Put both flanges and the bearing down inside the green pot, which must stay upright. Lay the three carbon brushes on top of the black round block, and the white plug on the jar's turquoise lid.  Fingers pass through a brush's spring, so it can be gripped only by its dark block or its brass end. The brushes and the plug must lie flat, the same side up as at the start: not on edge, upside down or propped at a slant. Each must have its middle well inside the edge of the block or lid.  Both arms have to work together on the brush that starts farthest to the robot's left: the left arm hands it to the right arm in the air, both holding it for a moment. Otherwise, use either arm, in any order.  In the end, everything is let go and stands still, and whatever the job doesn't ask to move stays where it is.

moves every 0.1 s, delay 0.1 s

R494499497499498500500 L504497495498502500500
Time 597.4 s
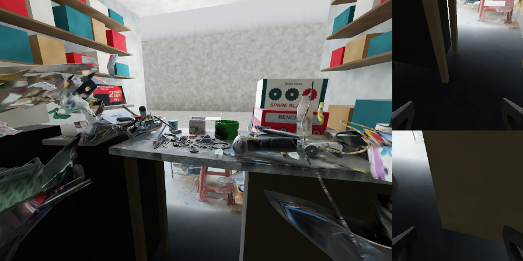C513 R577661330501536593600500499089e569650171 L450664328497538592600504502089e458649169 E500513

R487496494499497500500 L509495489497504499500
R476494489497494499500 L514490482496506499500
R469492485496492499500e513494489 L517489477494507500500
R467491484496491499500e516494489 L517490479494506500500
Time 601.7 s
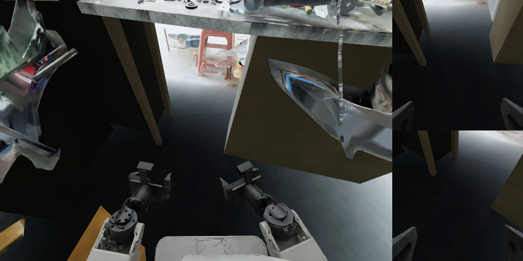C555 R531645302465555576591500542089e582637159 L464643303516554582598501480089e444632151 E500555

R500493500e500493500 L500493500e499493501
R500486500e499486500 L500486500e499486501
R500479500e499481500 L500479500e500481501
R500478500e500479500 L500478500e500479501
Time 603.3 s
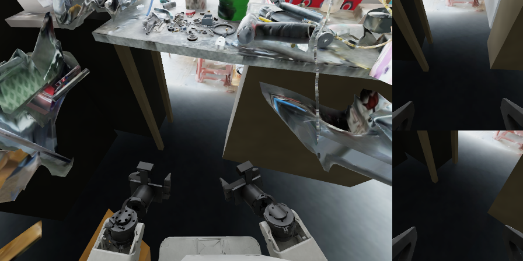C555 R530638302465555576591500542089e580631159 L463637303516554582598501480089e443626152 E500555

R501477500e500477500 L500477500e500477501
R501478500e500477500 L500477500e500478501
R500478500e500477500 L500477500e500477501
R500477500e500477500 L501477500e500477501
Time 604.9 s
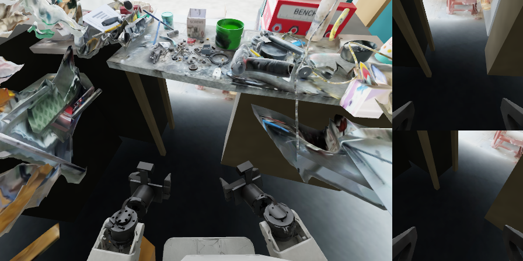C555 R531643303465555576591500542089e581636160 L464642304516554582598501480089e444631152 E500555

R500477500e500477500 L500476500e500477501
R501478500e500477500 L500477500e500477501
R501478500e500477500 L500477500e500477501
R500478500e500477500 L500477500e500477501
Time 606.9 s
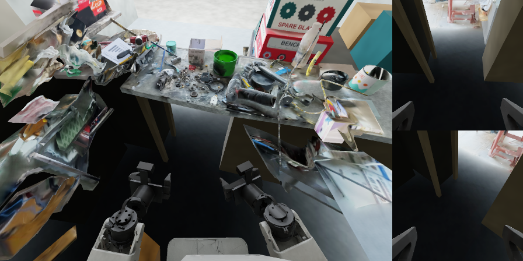C555 R530643304465555576591500542089e580636161 L463642305516554582598501480089e443631154 E500555

R500478500e500477500 L500477501e500477501
R500477500e500477500 L500477501e500477501
R500477500e500477500 L500477500e500477500
R500478500e500477500 L500477500e500477500
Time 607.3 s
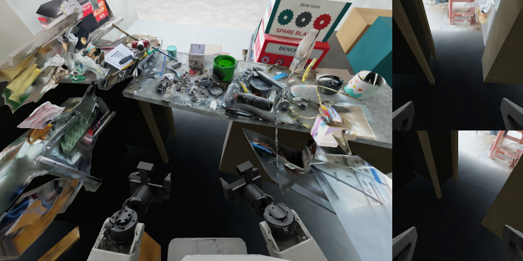C555 R531641304465555576591500542089e581634161 L464640305516554582598501480089e443629154 E500555

R500478500e500477500 L500477500e500477500
R500483500e500483500 L500483501e500484501
R500490500e500490500 L500490500e500490500
R500496500e500496500 L500496500e500496500
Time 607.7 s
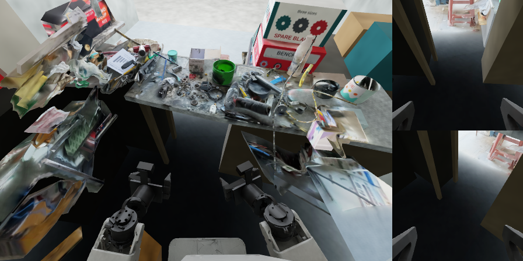C556 R530643300465555576591500542089e581637157 L463642300516554582598501481089e443632149 E500555

Re501497500 Le500497500
Re501497500 Le500498500
Re500497500 Le500498500
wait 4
R500492500e500491500 L499492500e499491500
R500485500e500484500 L500485500e499484500
R500479500e500479500 L500479500e499479500
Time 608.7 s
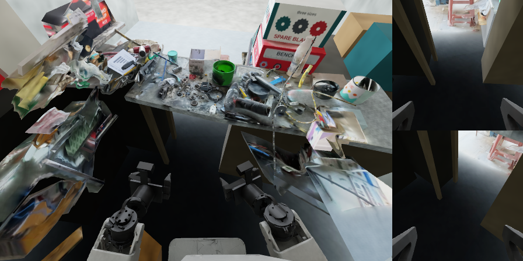C556 R530642300465555576591500542089e581635157 L463641300516555582598501481089e443630149 E500555

R500477500e500477500 L500477500e499478500
R500477500e500477500 L500477500e500477500
R501477500e500477500 L500477500e500477500
R500477500e500477500 L500477500e500477500
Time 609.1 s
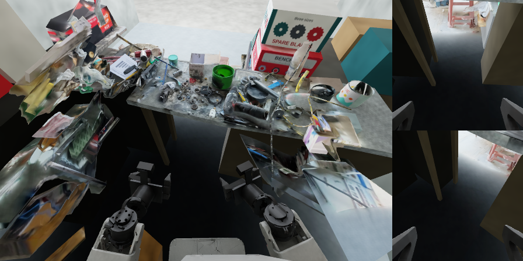C555 R529643305466555576591500541089e577637162 L461642306517555582598501479089e440632155 E500555

R500477500e500477500 L500477500e500477500
R500477500e500477500 L500477501e500477501
R500477500e500477500 L499477500e500477500
R500477500e500477500 L500477500e500477500
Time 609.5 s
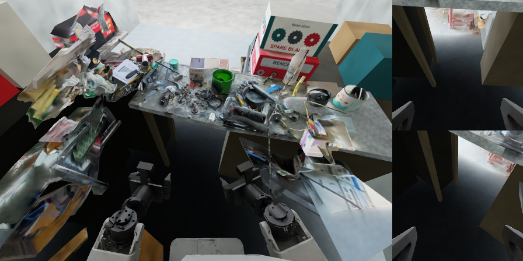C555 R533648303465555576591500542089e583641160 L466646304516555582598501480089e445636153 E500555

R500477500e500477500 L500478500e500477500
R500477500e500477500 L500477500e500477500
R500477500e500477500 L500477500e500477500
R500477500e500477500 L500477500e500477500
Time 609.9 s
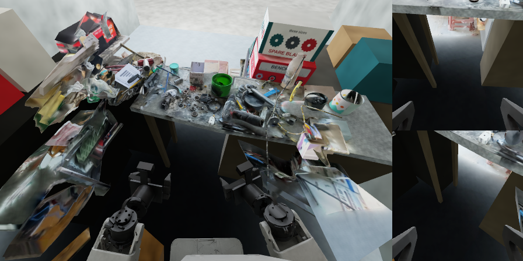C555 R533643306464555576590500543089e585636164 L466641306515555582598501482089e447631154 E500555

R500477500e500477500 L500477500e500477500
R500477500e500477500 L500477500e500477500
R500477500e500477500 L500477500e500477500
R500477500e500477500 L500477500e500477500
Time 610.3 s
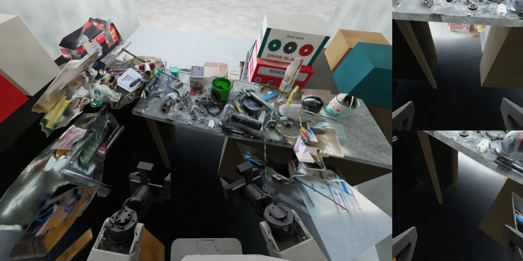C556 R532643301465555576591500542089e583637158 L465642301516555582598501481089e445632150 E500555

R500477500e500477500 L500478500e500477500
R500477500e500477500 L500477500e500477500
R500477500e500477500 L500477500e500478501
R500477500e500477500 L500477501e500478501
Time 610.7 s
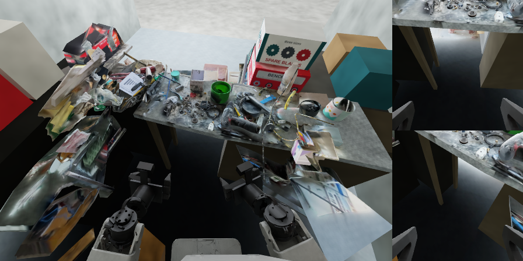C554 R530642303466555577591500541089e578636159 L463641305517555582598501479089e440631154 E500555

R500477500e500477500 L500477501e500477501
R500477500e500477500 L500477500e500477500
R500477500e500477500 L500478500e500477500
R500478500e500478500 L500479500e500478500
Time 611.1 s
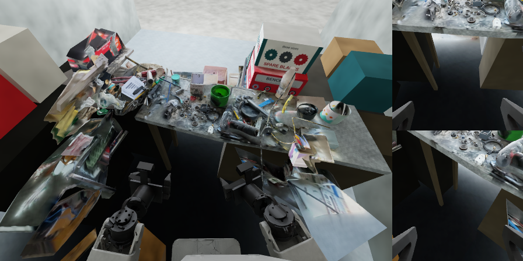C554 R527639303466555576591500541089e576633160 L460638304517555582598501479089e438628153 E500555

R500485500e500485500 L500485500e500485500
R500492500e500492500 L500491500e500492500
R500497500e500497500 L500496500e500496500
Re500498500 Le500498500
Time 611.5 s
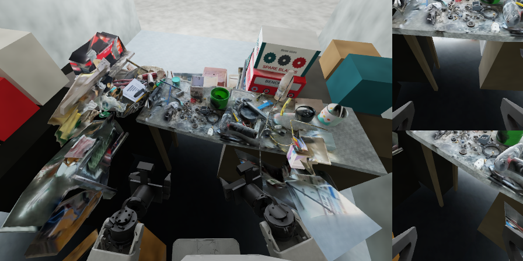C555 R530643302465555576591500542089e580637160 L463642303516555582598501480089e442632152 E500555

Re500498500 Le500498500
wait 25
B505501500
B510501499
B515501498
B518501498
B519502498
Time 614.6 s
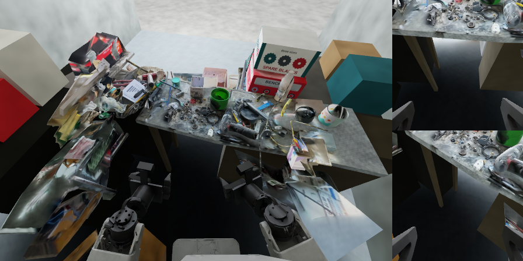C555 R533645302465555576591500542089e584639159 L466644302516555582598501481089e447634151 E500555

B519502497
B519502497
B520502497
B520503497
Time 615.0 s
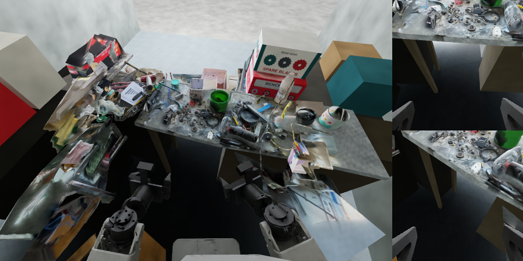C556 R530641304465555576591500542089e579634161 L463640305516555582598501480089e442629153 E500555

B520503498
B520503497
B519503497
B519502497
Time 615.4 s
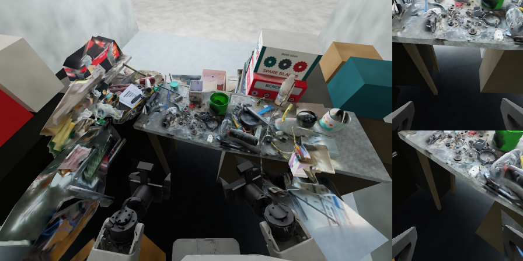C555 R531644304465555576591500542089e582638161 L464644305516555582598501480089e444633154 E500555

B519502497
B519502497
B520503498
B520503498
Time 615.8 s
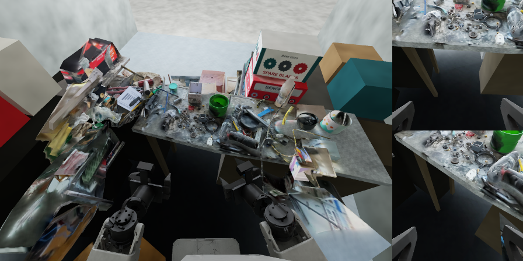C556 R532646302465555576591500542089e582640159 L465645303516555582598501480089e444635152 E500555

B520503497
B520503497
B519503497
B519503497
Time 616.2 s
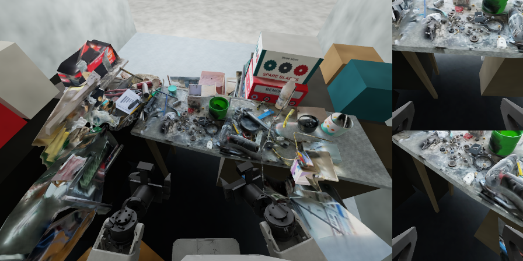C555 R530643304466555576591500541089e579637161 L463642305517555582598501480089e442632154 E500555

B519502497
B519502498
B519502498
B520502497
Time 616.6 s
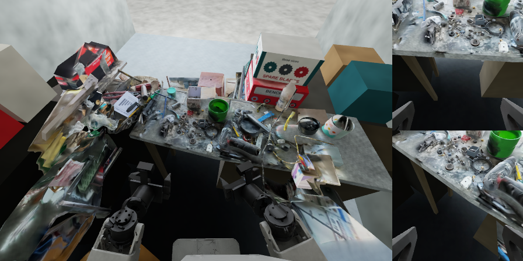C554 R532642305465555576591500542089e582636162 L465641305516555582598501480089e444631154 E500555

B520503497
B520503497
B520503497
B519503497
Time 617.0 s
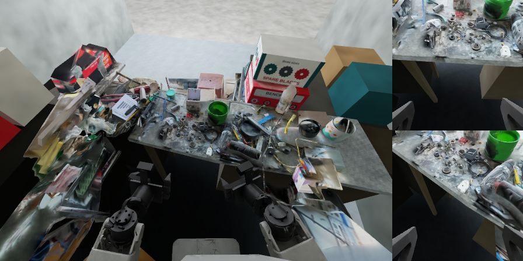C555 R530645304465555576591500542089e580638161 L463644305516555582598501481089e443633154 E500555

B519503497
B519502497
B519502498
B519502498
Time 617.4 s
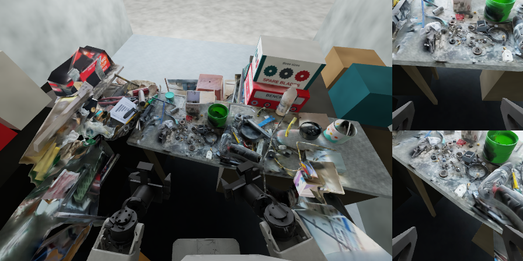C555 R533645301465555576591500542089e584638158 L466644301516555582598501481089e446633150 E500555

B520502497
B520503497
B520503497
B520503497
